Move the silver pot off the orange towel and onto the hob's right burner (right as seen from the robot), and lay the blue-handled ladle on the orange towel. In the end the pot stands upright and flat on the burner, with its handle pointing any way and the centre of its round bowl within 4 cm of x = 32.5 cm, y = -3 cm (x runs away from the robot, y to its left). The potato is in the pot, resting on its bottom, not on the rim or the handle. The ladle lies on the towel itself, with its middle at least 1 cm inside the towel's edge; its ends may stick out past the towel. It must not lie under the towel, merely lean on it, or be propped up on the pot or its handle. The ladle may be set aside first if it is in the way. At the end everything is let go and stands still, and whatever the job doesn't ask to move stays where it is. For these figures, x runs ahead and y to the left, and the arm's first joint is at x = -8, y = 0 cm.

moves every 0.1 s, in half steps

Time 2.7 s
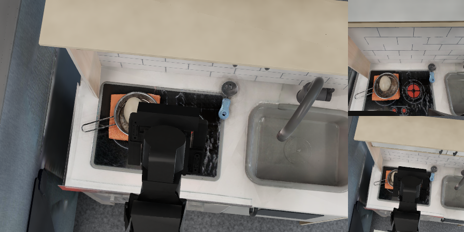C577 R497748297508567574599501489073

R500524500500500500484
R500548500500500500484
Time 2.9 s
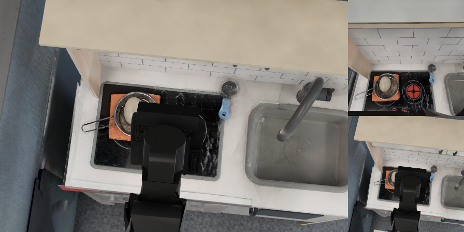C577 R497749298508566574599501489056

R494578498494506504475
R491600497484514509491
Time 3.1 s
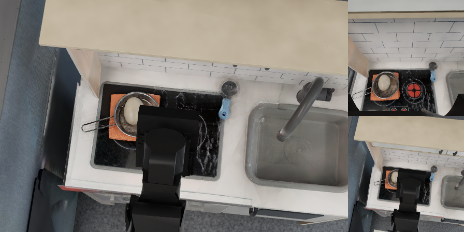C577 R497754297508568573599502488040

R489584500485516511491
R486584508485518511491
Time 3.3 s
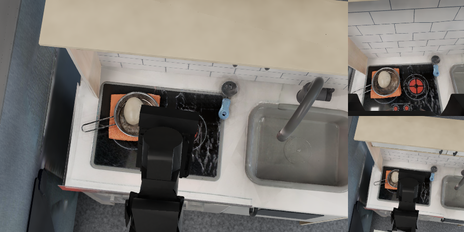C577 R496760297508570571599504485036

R486594510484522513481
R485598507482522513492
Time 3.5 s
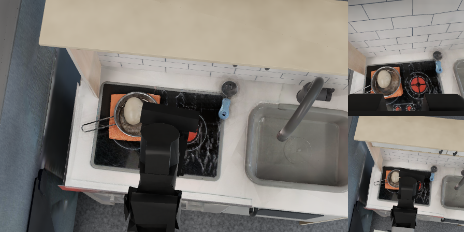C577 R495765299509573568598507480019

R483604511481522512509
R483598517481524512500
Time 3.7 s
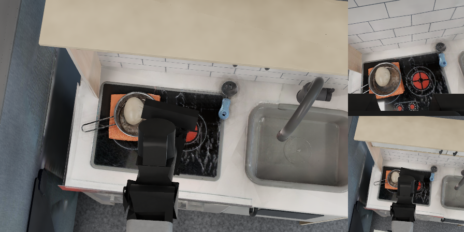C577 R493772300510577564597509475022

R483588522483522511500
R486578525485522511500
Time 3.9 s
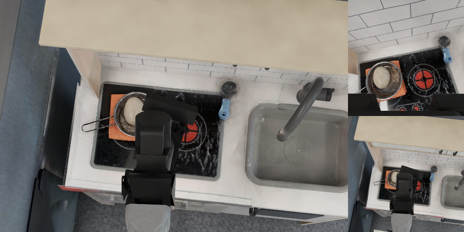C577 R492779302510580560595510470022

R489564524486520510500
R492552522488518508500
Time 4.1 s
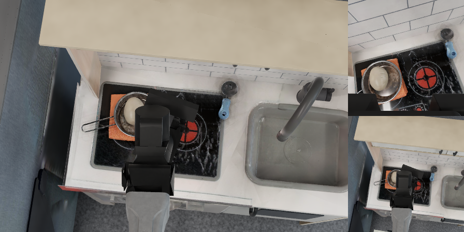C577 R491784303511582556593511466022

R491538524491516507500
R491524524493514506500
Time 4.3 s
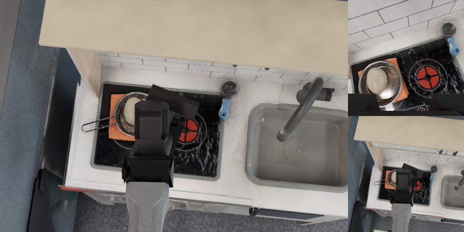C577 R491787305511584553592512462022

R492514522493512506500
R493510519492512505500
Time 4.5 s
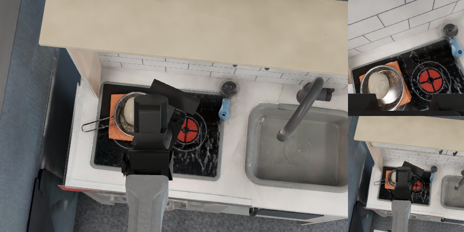C577 R490786308511584553591513460022

R493512514489512507500
R493516508485512507500
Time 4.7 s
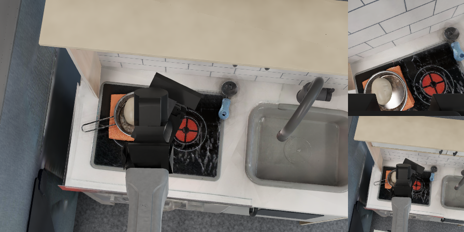C577 R490786311511584553589515457022

R491520501483512506500
R492522493483510506500
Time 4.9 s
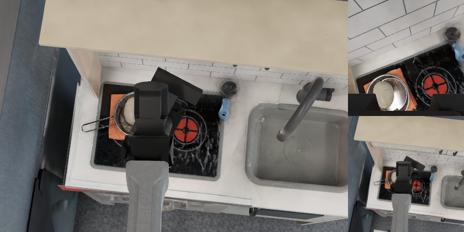C577 R490786313511585552588516455022

R494520487483508504500
R496520483487504501500
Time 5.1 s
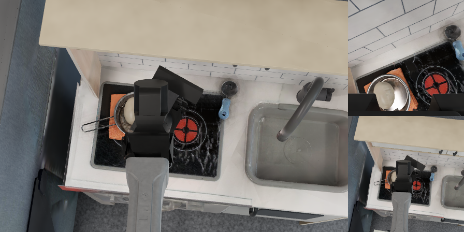C577 R490786313511586550587516453022

R496518483487502501500
R496520483489502500500
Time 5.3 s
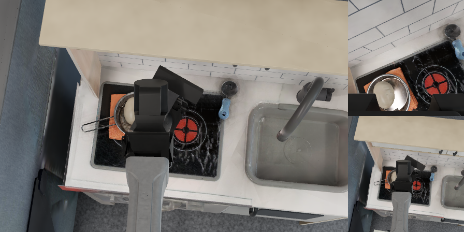C577 R490786313511586550587516453022

R497518486489502500500
R498516489492500499500
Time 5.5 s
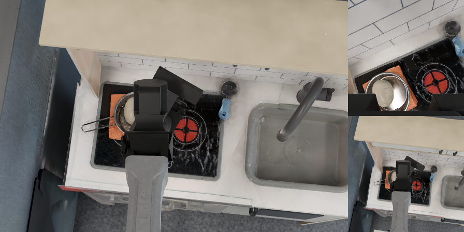C577 R489787312511587547586515452022

R499512491494500500500
R501504496
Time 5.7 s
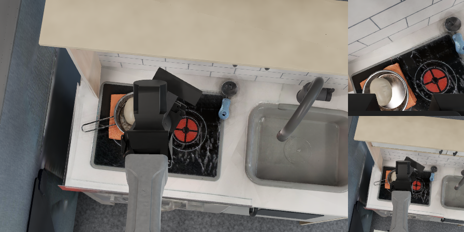C577 R489788311511588546586514452022

hold
hold
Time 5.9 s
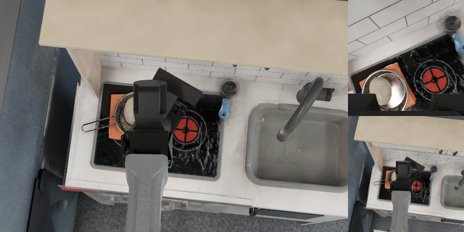C577 R489788310511589545586514452022

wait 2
R503510510
R506520517
R507532526
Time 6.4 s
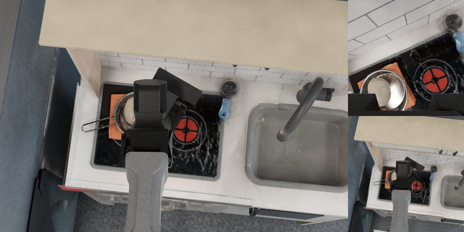C577 R489791311511589544586513451022

R508536531
R507530533506500500500
